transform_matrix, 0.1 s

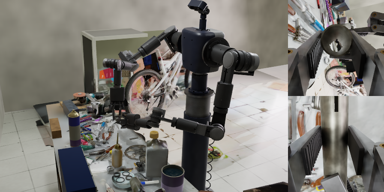R 539 -53 107, 10 14 -99, -99 12 -8, 30. L 545 -1 120, 33 -91 -24, -13 -29 95, 30. Camera 994 1675 901, -32 -88 -34, -94 35 0
right matrix: -0.111 -0.989 0.095 0.539 -0.983 0.123 0.136 -0.053 -0.146 -0.079 -0.986 0.107; gripper: 0.030
left matrix: 0.934 -0.127 0.334 0.545 0.286 -0.293 -0.912 -0.001 0.214 0.948 -0.238 0.120; gripper: 0.030

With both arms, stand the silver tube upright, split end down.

right matrix: -0.137 -0.981 0.137 0.540 -0.959 0.166 0.230 -0.047 -0.248 -0.099 -0.964 0.105; gripper: 0.023
left matrix: 0.934 -0.182 0.308 0.548 0.222 -0.382 -0.897 0.005 0.281 0.906 -0.316 0.125; gripper: 0.024
